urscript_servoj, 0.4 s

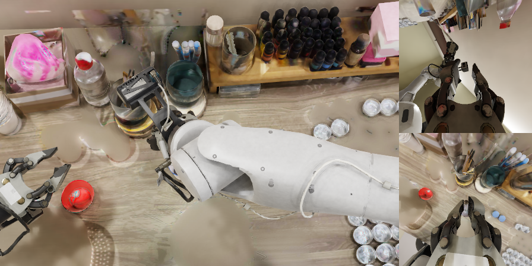R joints -3 -69 -9 -94 -3 41 38, 482 53 190, 50 35 -79, 57 -82 -1, 9. L joints 89 -27 -64 -99 -120 19 -28, 414 229 210, 64 -76 -13, 76 61 20, 24. Camera 188 -6 1032, 31 -1 -95, -3 -100 0
servoj([-0.0528, -1.2070, -0.1484, -1.6475, -0.0488, 0.7160, 0.6684]) # right
rq_move(236) # right
servoj([1.5551, -0.4677, -1.1090, -1.7256, -2.0863, 0.3358, -0.4945]) # left
rq_move(204) # left

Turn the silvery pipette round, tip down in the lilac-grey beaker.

servoj([-0.1331, -1.2023, -0.1841, -1.6219, -0.0757, 0.7016, 0.5946]) # right
rq_move(251) # right
rq_move(202) # left
